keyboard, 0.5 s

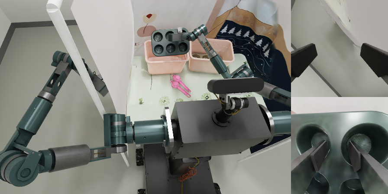R 211 864 974, -13 65 75, 99 2 15, 39. L -230 744 483, -2 96 29, 76 21 -62, 80. Camera 1157, 0 87 50, 100 0 0

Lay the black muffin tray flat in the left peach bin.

R> a7 f41 w18 x39
